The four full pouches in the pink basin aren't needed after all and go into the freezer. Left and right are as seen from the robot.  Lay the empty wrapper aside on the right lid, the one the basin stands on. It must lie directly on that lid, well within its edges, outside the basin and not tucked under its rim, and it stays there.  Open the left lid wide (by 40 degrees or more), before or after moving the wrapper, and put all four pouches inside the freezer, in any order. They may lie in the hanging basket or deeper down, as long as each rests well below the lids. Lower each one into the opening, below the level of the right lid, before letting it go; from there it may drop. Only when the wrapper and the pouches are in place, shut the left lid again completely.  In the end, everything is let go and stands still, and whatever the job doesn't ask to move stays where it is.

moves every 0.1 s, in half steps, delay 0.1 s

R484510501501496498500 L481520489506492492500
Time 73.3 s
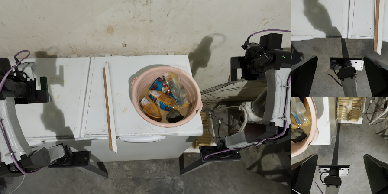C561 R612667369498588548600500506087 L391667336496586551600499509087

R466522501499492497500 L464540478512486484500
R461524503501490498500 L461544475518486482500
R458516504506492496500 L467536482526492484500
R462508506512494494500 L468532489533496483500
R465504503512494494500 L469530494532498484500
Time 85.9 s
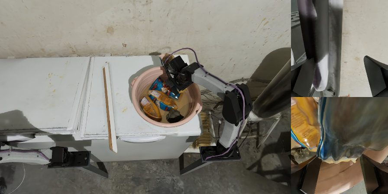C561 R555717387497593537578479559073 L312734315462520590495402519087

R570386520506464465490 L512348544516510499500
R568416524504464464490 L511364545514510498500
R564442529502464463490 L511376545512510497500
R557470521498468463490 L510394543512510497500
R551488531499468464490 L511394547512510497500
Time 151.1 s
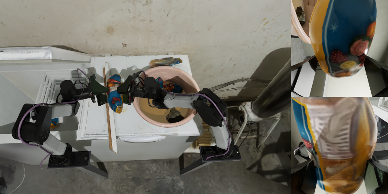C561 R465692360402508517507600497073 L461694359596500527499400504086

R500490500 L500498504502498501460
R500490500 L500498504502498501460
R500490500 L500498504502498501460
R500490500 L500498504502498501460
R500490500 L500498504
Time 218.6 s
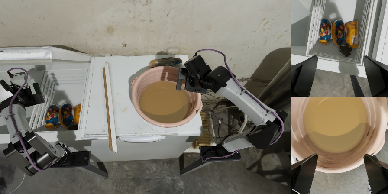C561 R554685367488582556599516497088 L360699356481564575597502523086

L511366490527508495500
L512366499526510497500
L512366503526510497500
L510364511526510497500
L507364519525510494500
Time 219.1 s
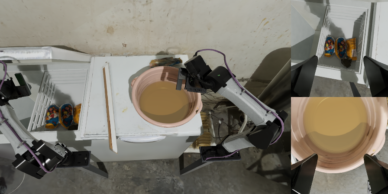C561 R554685367488582556599516497088 L359669355480547586598503522086

L502372528522510491500
L498380532520510490500
L498394541519508489500
L496404549517508488500
L494432564512506488500
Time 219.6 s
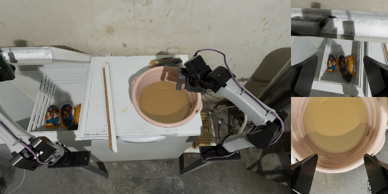C561 R554685367488582556599516497088 L358640360481531593598503519086

L491454578510506489500
L493482565505506489500
L481496571503500490500
L475500579503498495500
L475498590
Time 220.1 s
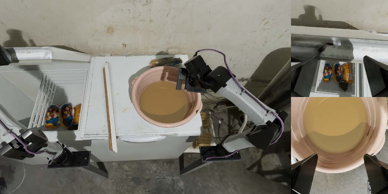C561 R554685367488582556599516497088 L358632372487527595599498514086

L470502585504496500500
L469500574506494501500
L471496561507494503500
L474490554507494503500
L477490549507496503500
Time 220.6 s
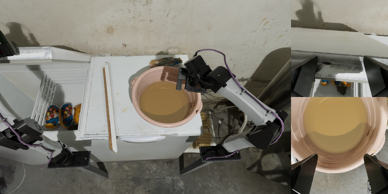C561 R554685367488582556599516497088 L356635384488529595599496514086

L478492545507496503500
L478496541507496503500
L478496541507496503500
L480494541508498502500
L479496543506498501500
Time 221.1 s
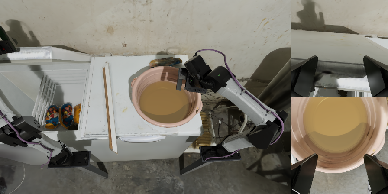C561 R554685367488582556599516497088 L355635388487528595599497514086

L482496538506498501500
L483494530505498503500
L486494524505498503500
L486492524505498503500
L486494524505498503500
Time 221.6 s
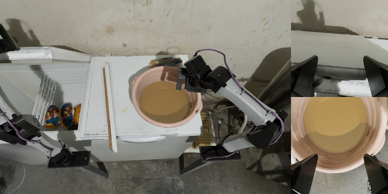C561 R554685367488582556599516497088 L354635390487528595599497514086

L486494524505498503500
L486498520
L491498514
L496494505
L500494500
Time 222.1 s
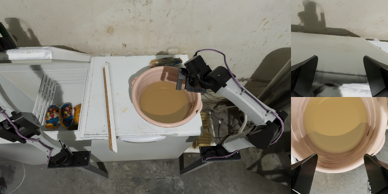C561 R554685367488582556599516497088 L353635393486527595599497515086

L501494498
hold
hold
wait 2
L502528486
L503554470
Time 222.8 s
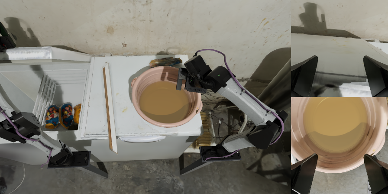C561 R554685367488582556599516497088 L352634393486525596599498515086

L505576458496500498500
L505566443
L503580433491502496500
L502590426486502493500
L503580439485502490500
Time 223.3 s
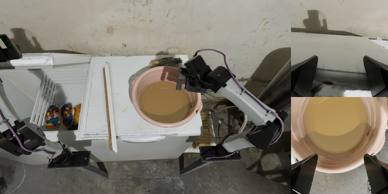C561 R554685367488582556599516497088 L353643386485522596599500516086

L504586440484502492500
L510590438484504492500
L512600428482504491500
L512588439483504490500
L513590442483504490500
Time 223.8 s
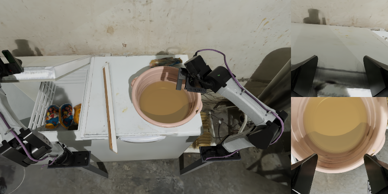C561 R554685367488582556599516497088 L353654375484526595599500517086

L515594441482506491500
L520602432482506491500
L519588442483504490500
L520590445483504490500
L521592443482506491500
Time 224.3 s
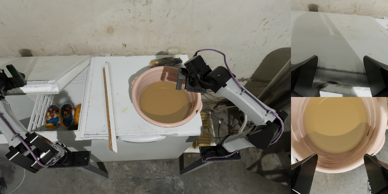C561 R554685367488582556599516497088 L352666365483533593598500518086

L522602435482506491500
L524588445485506490500
L525592448483506490500
L528594447481508489500
L531602440481508489500
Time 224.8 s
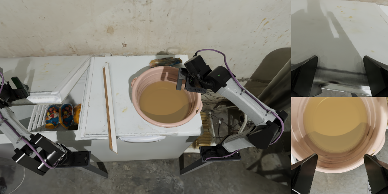C561 R554685367488582556599516497088 L352678357483539590598501519086

L531588449483506490500
L533594449482506487500
L533598449479506488500
L531606444479506488500
L532592451482506487500
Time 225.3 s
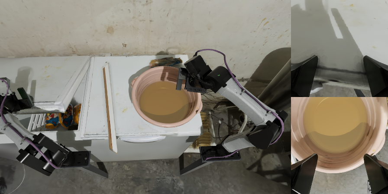C561 R554685367488582556599516497088 L353691349483546587598502518086

L532596451480506486500
L531600453480506486500
L531608450477506487500
L530594457482504487500
L529598458480504486500
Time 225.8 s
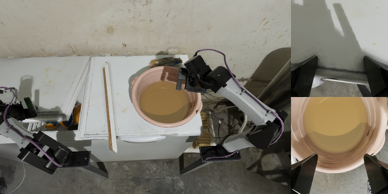C561 R554685367488582556599516497088 L354705342485555582598502517086

L526604459477504487500
L523616456475502488500
L524602460477502487500
L524602460477500487500
L521604461477500489500
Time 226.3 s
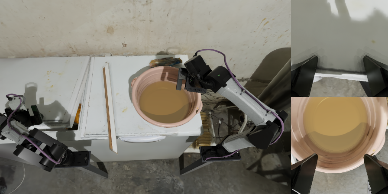C561 R554685367488582556599516497088 L355719338487563576599500516086

L519612460476500491500
L522596464478500490500
L524598465477500489500
L523600467476502491500
L522610468475502492500
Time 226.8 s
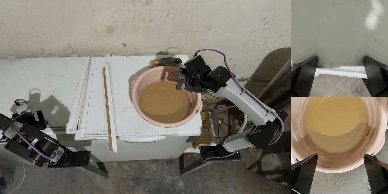C561 R554685367488582556599516497088 L355734334488571569598500517086

L526596468478502491500
L530596470476502491500
L528596474476502491500
L527584475479502492500
L529574472482502491500
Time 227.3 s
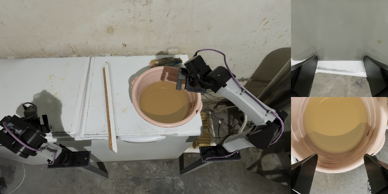C561 R554685367488582556599516497088 L355750332489579560599500517086

L528558474484500492500
L528556478486502493500
L532558475485502490500
L535560474485500490500
L535560473485500490500
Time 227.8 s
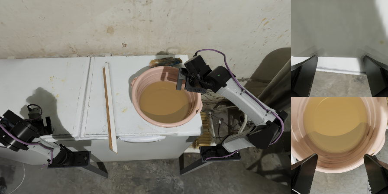C561 R554685367488582556599516497088 L354757332489582556599501517086

L535546473486500491500
L535534474489500490500
L535524474490500489500
L537524473490500489500
L540478464491500487500
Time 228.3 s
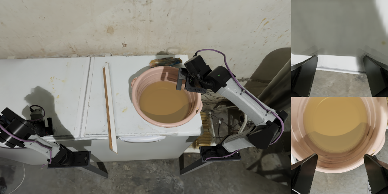C561 R554685367488582556599516497088 L353762332488583554599503517086

L540434453491500487500
L539390448493502488500
L534370448493502488500
L540416459493504483500
L554468466491506478500
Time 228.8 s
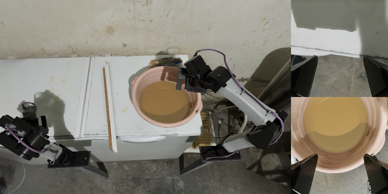C561 R554685367488582556599516497088 L352744328483583554598508519086

L560508471491506473500
L551510478493506479500
L536506486496504485500
L530504488497504488500
L524502492499502488500
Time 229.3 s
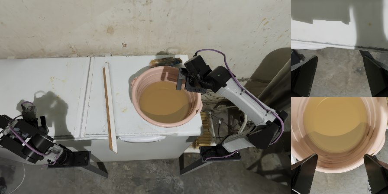C561 R554685367488582556599516497088 L356742325489586551598502517086

L518500495500502491500
L512498499
L505496503
L499496502
L496496503
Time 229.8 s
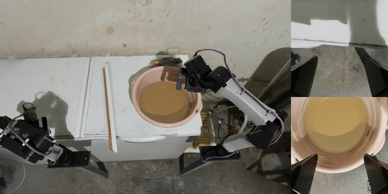C561 R554685367488582556599516497088 L359743324494586550599497516086

L495496502
L495496502
L495496502
L495498502
L495498502
L495498502
L497498501
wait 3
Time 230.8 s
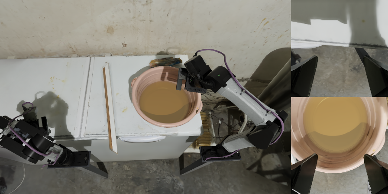C561 R554685367488582556599516497088 L359742324494586550599498516086

hold
hold
hold
hold
hold
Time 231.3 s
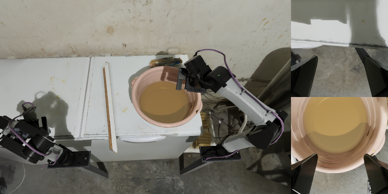C561 R554685367488582556599516497088 L359742324493586550599498516086

hold
hold
hold
hold
hold
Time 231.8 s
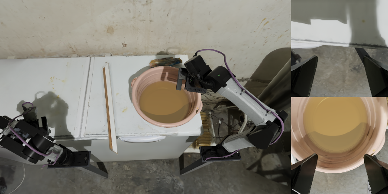C561 R554685367488582556599516497088 L359742324493586550599498516086

done
